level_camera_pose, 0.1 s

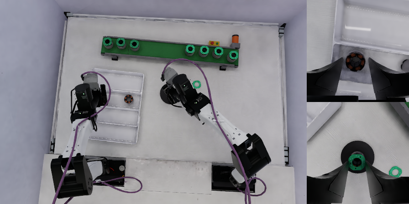R 84 995 208, -43 77 48, 75 0 66, 39. L -268 1024 190, -3 77 64, 100 0 4, 61. Camera 1064, 0 99 15, 100 0 0
R521749302457577548575500566039 L433756298497577564600500504061

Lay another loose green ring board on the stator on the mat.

R521749302457577548575500566056 L433756297497577564600500504020
